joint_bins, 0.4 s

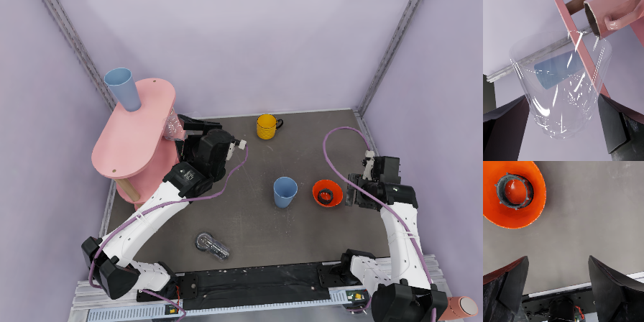R joints -14 56 54 -59 -1 0, 200 -354 154, 47 -11 -88, -24 -97 0, 67. L joints -45 80 84 -29 -62 91, 355 194 399, 93 32 -21, -31 30 -90, 75. Camera -138 42 972, 55 -2 -84, -7 -100 -2

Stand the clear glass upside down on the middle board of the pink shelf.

128 128 128 128 128 128 189 133 145 119 79 121 155 96
